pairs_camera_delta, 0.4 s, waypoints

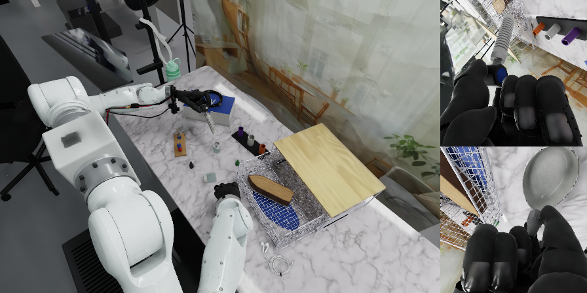R 14 208 913, -29 52 80, -17 80 -58, 16, tips 7 -128 191, 19 -146 185, 11 -119 114, 15 -111 103, 21 -115 96. L -66 -159 1000, 60 74 -30, 79 -49 37, 27, tips -28 136 201, -21 163 200, -11 118 119, -7 114 105, 2 117 92. Camera 964, 0 -60 -80

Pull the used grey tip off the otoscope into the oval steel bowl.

R: position x=+2 y=+16 z=-1 rotation rx=-1.3 ry=+0.4 rz=-2.2 grip=-16 thumb thumb_x=+0 thumb_y=+0 thumb_z=+0 index index_x=+0 index_y=+0 index_z=+0 ring ring_x=+0 ring_y=+0 ring_z=+0 | L: position x=+0 y=+0 z=+0 rotation rx=-0.1 ry=-0.1 rz=+0.0 grip=-27 thumb thumb_x=-1 thumb_y=+0 thumb_z=+0 index index_x=+0 index_y=+1 index_z=+0
